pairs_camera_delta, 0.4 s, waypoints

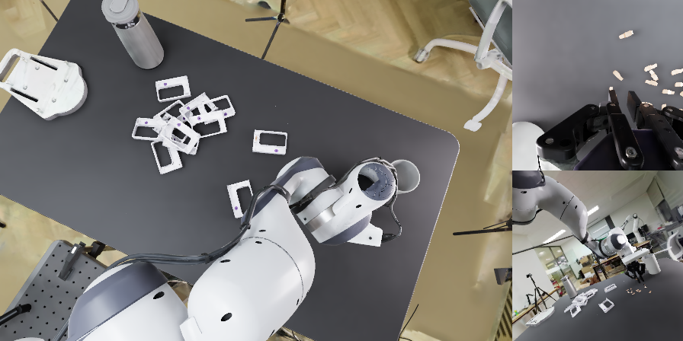R 212 95 924, 1 22 97, -99 -15 5, 19. Camera 964, 0 -20 -98

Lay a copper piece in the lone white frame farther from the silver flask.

position x=+10 y=+0 z=+21 rotation rx=+1.5 ry=-0.5 rz=-0.5 grip=+1
